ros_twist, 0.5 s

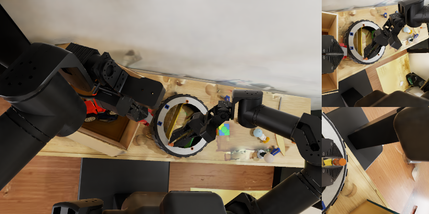R 226 -95 109, -55 44 -71, 63 77 -1, 15. L 314 113 419, -20 -54 -82, -94 34 0, 0. Camera 277 230 1019, 9 -27 -96, 8 -96 28

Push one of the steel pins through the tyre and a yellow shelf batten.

right_twist: {linear: {x: -0.001, y: 0.000, z: -0.012}, angular: {x: 0.00, y: 0.00, z: 0.00}}
right_gripper: {position: 0.011}
left_twist: {linear: {x: 0.000, y: 0.000, z: 0.000}, angular: {x: 0.00, y: 0.00, z: 0.00}}
left_gripper: {position: 0.000}
